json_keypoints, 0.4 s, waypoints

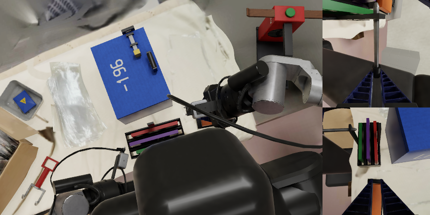R 228 -137 147, 2 54 -84, 100 -4 0, 18. L 68 14 114, -4 -89 -46, -1 -46 89, 17. Camera 125 9 1110, 16 -5 -99, -30 -95 0
{"right": {"points": [225.9, -201.9, 247.9, 209.1, -136.7, 146.8, 247.0, -138.0, 146.7]}, "left": {"points": [73.0, 120.3, 168.7, 67.7, 5.4, 129.9, 68.2, 22.2, 97.3]}}

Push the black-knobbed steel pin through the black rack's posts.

{"right": {"points": [225.6, -202.1, 247.8, 209.3, -136.8, 146.7, 246.4, -138.1, 146.7]}, "left": {"points": [108.3, 119.5, 169.8, 102.9, 8.2, 124.0, 103.1, 17.4, 106.2]}}
